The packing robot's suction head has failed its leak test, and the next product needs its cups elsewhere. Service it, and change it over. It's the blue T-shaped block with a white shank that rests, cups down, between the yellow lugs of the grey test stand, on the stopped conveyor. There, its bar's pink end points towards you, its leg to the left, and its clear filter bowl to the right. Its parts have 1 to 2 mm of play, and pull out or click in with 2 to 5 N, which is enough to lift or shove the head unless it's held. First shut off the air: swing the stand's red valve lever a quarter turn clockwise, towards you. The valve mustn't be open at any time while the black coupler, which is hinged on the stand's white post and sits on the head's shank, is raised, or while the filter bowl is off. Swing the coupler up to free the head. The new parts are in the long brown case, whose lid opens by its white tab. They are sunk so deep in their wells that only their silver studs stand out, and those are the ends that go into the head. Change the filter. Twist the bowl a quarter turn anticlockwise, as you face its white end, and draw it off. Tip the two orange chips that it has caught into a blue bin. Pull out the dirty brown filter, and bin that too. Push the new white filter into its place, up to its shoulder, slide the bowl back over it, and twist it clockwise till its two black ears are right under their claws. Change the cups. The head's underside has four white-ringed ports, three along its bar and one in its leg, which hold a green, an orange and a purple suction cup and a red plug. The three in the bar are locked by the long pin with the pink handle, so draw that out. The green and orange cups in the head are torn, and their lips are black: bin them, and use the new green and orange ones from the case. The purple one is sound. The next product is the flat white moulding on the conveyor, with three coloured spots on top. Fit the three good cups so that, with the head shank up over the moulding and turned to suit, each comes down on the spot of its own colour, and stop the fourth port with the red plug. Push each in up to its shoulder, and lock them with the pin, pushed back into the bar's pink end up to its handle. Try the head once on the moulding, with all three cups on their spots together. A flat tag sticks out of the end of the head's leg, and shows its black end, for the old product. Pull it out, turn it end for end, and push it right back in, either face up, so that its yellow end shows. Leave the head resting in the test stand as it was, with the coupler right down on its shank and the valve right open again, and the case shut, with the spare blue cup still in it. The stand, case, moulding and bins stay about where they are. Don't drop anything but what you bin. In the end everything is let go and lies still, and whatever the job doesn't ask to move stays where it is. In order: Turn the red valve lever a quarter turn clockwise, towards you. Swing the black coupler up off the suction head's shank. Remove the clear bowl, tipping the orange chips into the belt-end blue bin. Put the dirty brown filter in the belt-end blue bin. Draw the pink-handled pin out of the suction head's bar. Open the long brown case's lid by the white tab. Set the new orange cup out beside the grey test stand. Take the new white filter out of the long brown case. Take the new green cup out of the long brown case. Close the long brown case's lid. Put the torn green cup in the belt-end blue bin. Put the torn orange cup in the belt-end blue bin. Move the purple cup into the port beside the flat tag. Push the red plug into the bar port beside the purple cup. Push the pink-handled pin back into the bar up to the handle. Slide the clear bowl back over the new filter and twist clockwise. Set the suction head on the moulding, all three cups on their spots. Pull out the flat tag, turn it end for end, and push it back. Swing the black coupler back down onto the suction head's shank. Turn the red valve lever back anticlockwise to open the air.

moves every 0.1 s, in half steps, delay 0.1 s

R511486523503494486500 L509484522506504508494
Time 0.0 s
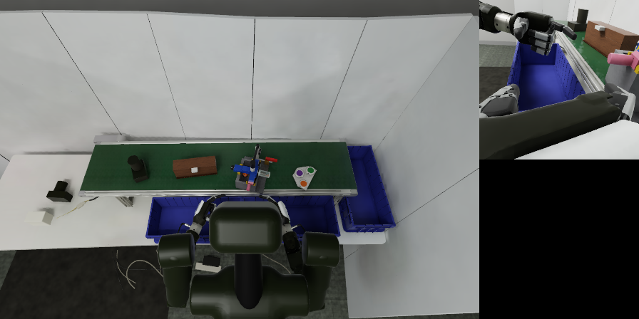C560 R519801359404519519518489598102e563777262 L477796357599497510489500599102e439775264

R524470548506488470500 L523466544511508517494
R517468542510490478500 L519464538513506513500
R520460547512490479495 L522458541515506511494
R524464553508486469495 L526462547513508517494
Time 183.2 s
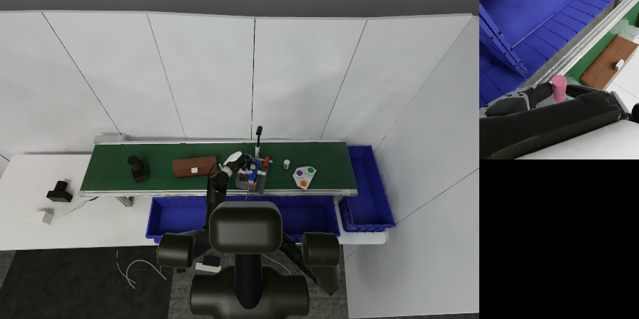C560 R498793350451563560431430517015e580777276 L512786404583553485518499598023e466773318

R503502516
R504500518
R504498518
R503498516
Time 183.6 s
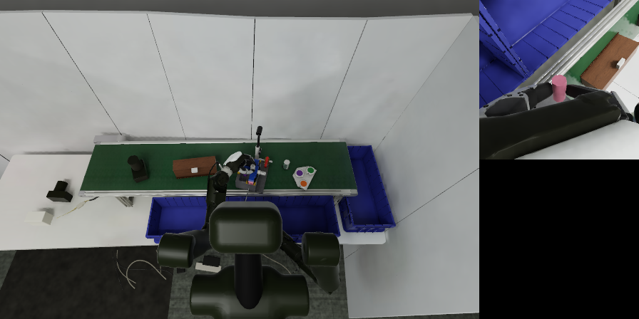C560 R498794352451563560431430517015e580778277 L512786404583553485518499598023e466773318

R503500516
R505500516
R506498515
R506498515
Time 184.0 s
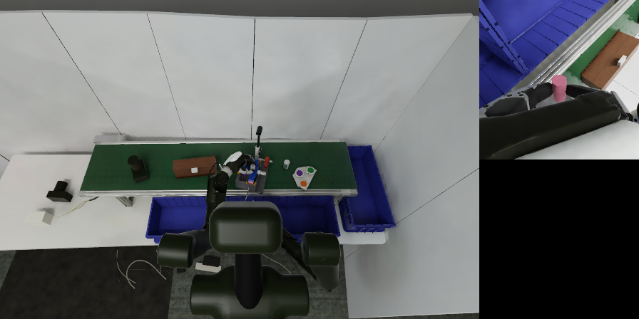C560 R499794354451563560431430517015e580778279 L512786404583553485518499598023e466773318

R505500516
R505498516
R506496519
R508496520
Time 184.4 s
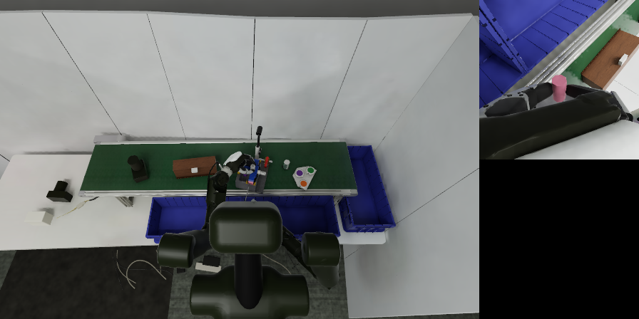C560 R499794357450563560431430517015e580778282 L512786404583553485518499598023e466773318

R506496519
R506496519
R508494520
R508494520
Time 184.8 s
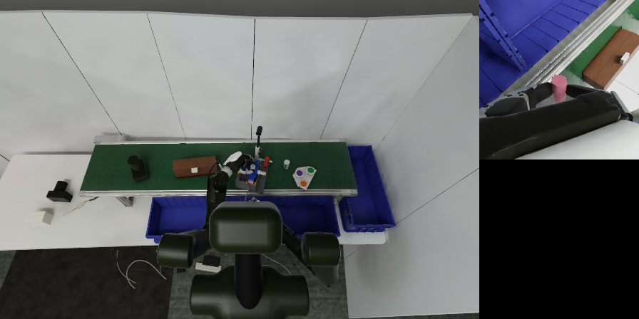C560 R500794359450563559431430517015e580778284 L512786404583553485518499598023e466773318

R508494520
R508494520
R508494520
R508494520
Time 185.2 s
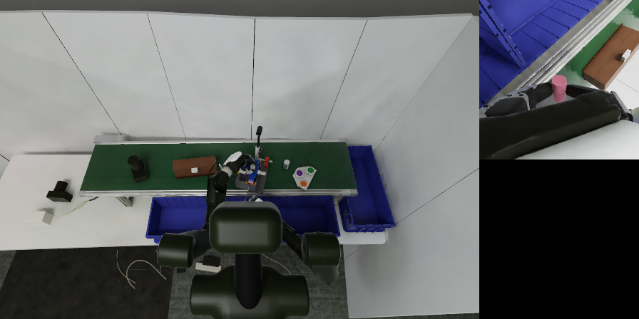C560 R500794362450563559431430517015e580778286 L512786404583553485518499598023e466773318

R507494522
R508494520
R508494520
R508494520
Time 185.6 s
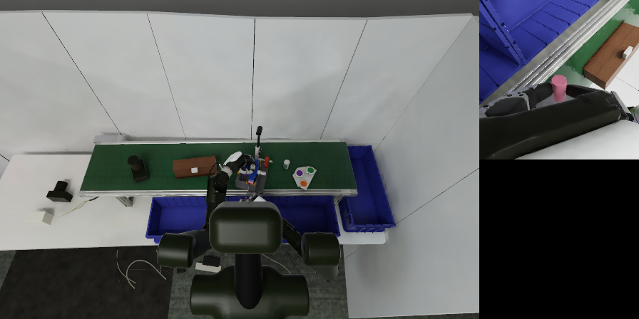C560 R501794364450563559431430517015e580778288 L512786404583553485518499598023e466773318

R508494520
R508494520
R507494522
R507494522
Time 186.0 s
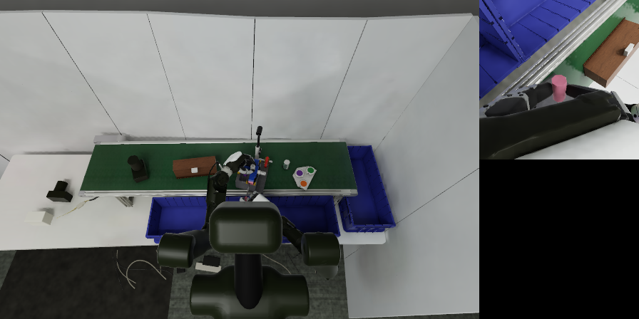C560 R502794367450563559431430517015e581778290 L512786404583553485518499598023e466773318

R508494520
R508494520
R508494520
R508494520
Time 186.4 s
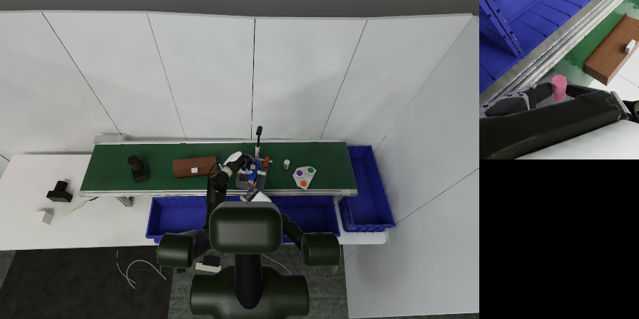C560 R502794369450563559431430517015e581778292 L512786404583553485518499598023e466773318

R508494520
R507494522
R509494524
R509494524
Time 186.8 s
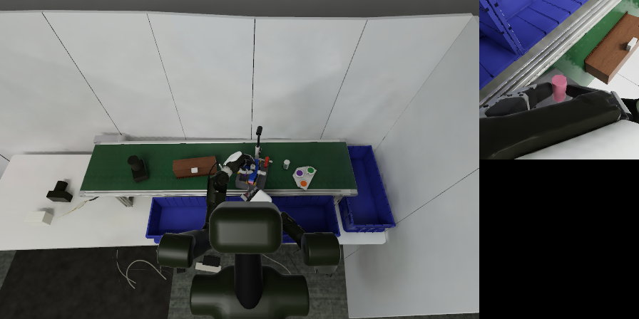C560 R503795371450563559431430517015e581778294 L512786404583553485518499598023e466773318

R509494522
R509492522
R509494522
R509494522
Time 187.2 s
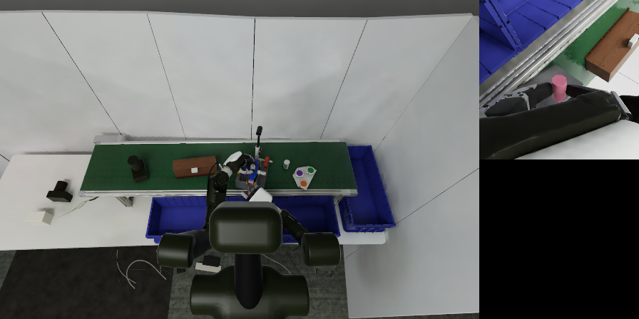C560 R503795374450563559431430517015e581778296 L512786404583553485518499598023e466773318

R509494522
R509494522
R508494520
R509492524
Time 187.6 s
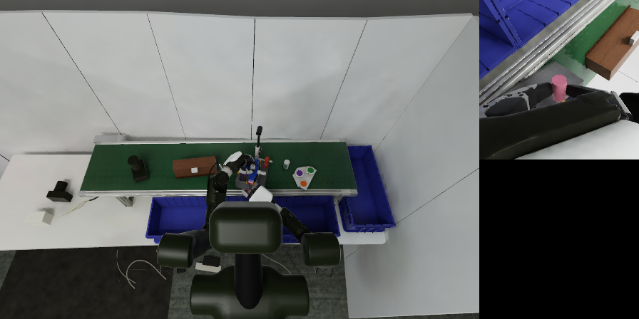C560 R504795376450563559431430516015e581778299 L512786404583553485518499598023e466773318

R511492525
R509492522
R509494522
R509494522
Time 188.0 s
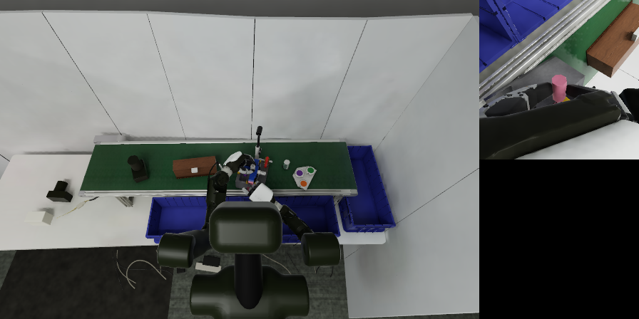C560 R505795379450563559431430517015e581778301 L512786404583553485518499598023e466773318

R509492522
R509492522
R511492523
R509492522
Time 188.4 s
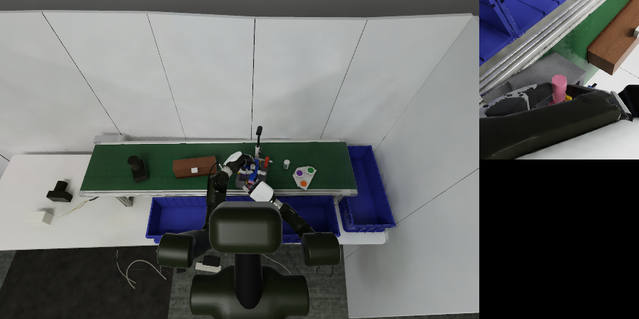C560 R505795382450563559431430516015e580777303 L512786404583553485518499598023e466773318

R511492523
R511492523
R509494522
R509494518
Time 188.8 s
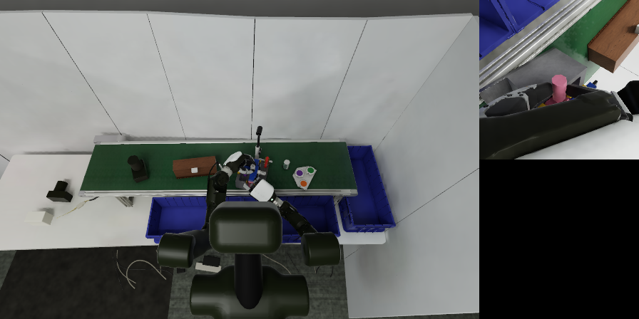C560 R506795384450563559431430516015e580777305 L512786404583553485518499598023e466773318

R508492513
R508492513
R508492513
R508492513
R508492513
R500500500500500500491
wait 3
R504498508 L499500497
R506496513 L499500497
R506494515 L499500496
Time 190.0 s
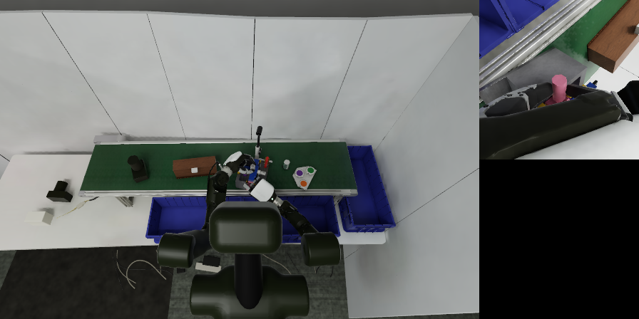C560 R506795384449563558431430516015e580777306 L512786405583553486518499598023e466773318

R508492520500504500491 L500500494
R511492523502506501491 L498500493
R512490525502508501491 L499500491
R512490525502508501491 L501502492
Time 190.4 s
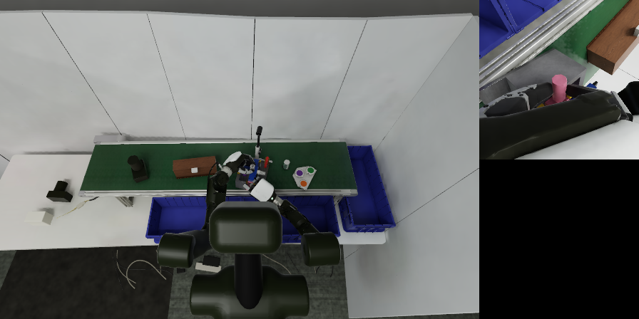C560 R505795384448563558430430515015e581777307 L512786404583554486517499598023e466774318

R514492526502508501491 L501502492
R514490526502508501491 L501502492
R514490526500508500491 L501502492
R514490526502508501491 L501502492
R514490526502508501491 L503502492
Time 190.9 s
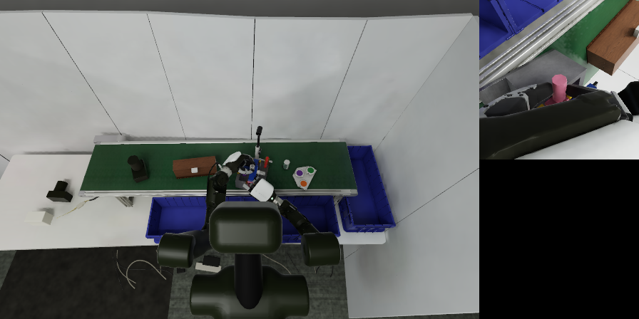C560 R505795384448564557430430515015e580777307 L511786404583554486517499599023e466774318

R514490526502508501491 L503502492
R514490526502508501491 L503502492
R514490526502508501517 L503502497
R514490526502508501517 L504502501
R511492517502508501513
R498498495500504500507
